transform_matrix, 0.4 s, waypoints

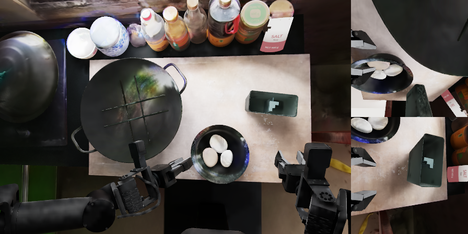R 203 -216 149, 47 -1 -89, 0 -100 0, 46. L 169 93 92, 32 -63 -71, 12 -71 69, 35. Camera 280 12 871, 5 14 -99, 1 -99 -14
right matrix: 0.885 -0.003 0.465 0.203 -0.001 -1.000 -0.005 -0.216 0.465 0.004 -0.885 0.149; gripper: 0.046
left matrix: 0.938 0.123 0.323 0.169 0.309 -0.715 -0.627 0.093 0.154 0.689 -0.709 0.092; gripper: 0.035

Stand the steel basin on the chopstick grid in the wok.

right matrix: 0.884 -0.004 0.467 0.204 -0.001 -1.000 -0.006 -0.215 0.467 0.005 -0.884 0.149; gripper: 0.047
left matrix: 0.939 0.121 0.323 0.181 0.308 -0.715 -0.627 0.064 0.155 0.688 -0.709 0.060
